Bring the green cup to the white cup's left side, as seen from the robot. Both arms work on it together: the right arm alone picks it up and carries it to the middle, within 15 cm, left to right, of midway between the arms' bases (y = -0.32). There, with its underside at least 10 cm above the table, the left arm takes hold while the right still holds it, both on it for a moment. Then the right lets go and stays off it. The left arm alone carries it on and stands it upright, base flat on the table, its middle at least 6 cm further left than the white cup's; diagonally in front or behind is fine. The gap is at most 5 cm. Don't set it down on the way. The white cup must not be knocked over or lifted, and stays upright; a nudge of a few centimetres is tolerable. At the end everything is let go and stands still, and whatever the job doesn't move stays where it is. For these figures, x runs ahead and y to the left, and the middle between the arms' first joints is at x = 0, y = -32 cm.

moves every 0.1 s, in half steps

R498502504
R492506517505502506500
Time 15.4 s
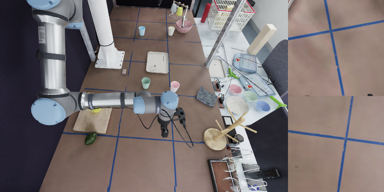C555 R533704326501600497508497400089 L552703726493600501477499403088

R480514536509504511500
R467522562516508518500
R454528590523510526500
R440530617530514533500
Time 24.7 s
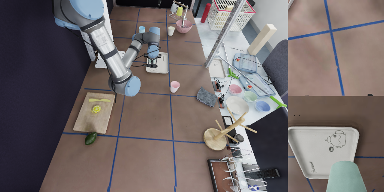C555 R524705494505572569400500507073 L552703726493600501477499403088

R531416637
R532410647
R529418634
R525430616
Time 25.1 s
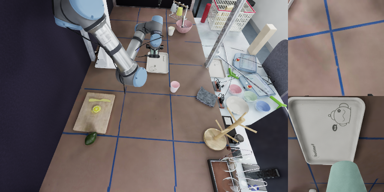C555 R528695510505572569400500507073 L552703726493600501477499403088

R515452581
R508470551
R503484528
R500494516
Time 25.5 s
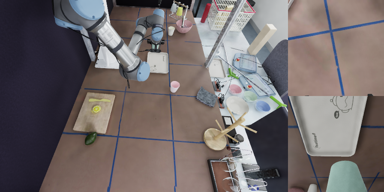C555 R530690517505572569400500507073 L552703726493600501477499403088

R497498508
R496500504
hold
hold
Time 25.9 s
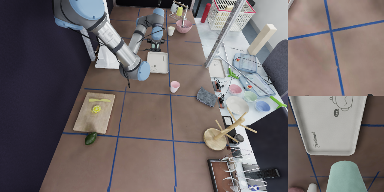C555 R530690518505572569400500507073 L552703726493600501477499403088

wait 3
L507498489
L528496459502500500500
L556492409504498500500
L587488343508498499500
L612484270508498497500
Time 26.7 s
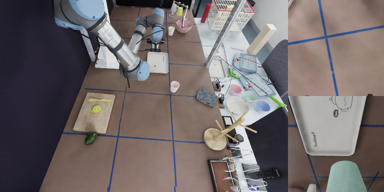C555 R530690518505572569400500507073 L558702716493600503478501403088

L591486303508498497500
L597484244508498497500
L567488303
L567486235504498496500
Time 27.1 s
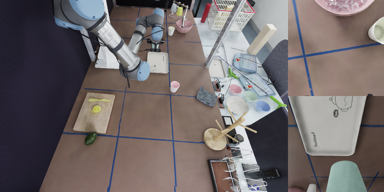C555 R530690518505572569400500507073 L569700690494600506479504402088

L547490292
L543484214501496494500
L527488274
L514480193499496494500
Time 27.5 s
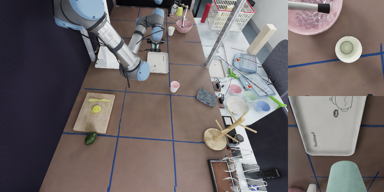C555 R530690518505572569400500507073 L575699660496600507480506402088

L506484258
L483474180497496494500
L481478251498496496500
L450466177493494495500
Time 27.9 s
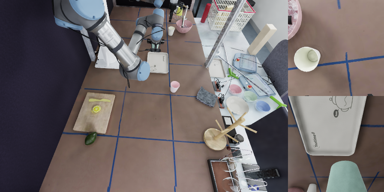C555 R530690518505572569400500507073 L575696626498600506482505402088

L455472251494494497500
L419458187491492495500
L432464262492494497500
L396448210488492497500
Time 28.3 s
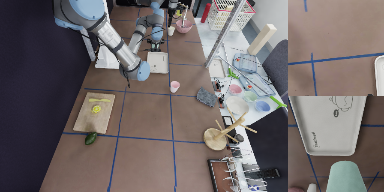C555 R530690518505572569400500507073 L567692593499600503485503401088

L415458280490494497500
L381440238488492499500
L406452303490494499500
L377436274486492500500
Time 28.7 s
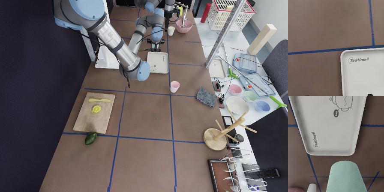C555 R530690518505572569400500507073 L555686564500600498488498401088

L358424266484492502500
L381438314486492502500
L375432319486492502500
L386436346488492501500
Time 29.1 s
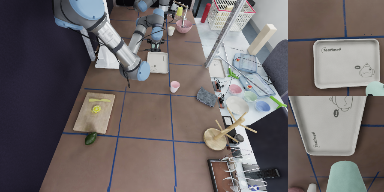C555 R530690518505572569400500507073 L541679540500600492491492401088

L406446378490494501500
L432460415492496501500
L458474448
L477486472
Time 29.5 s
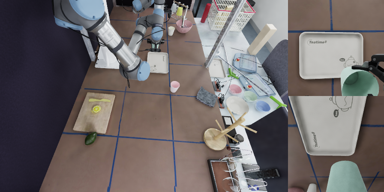C555 R530690518505572569400500507073 L532674528500599489493489401088

L486492485
L493496493
L496498496
hold
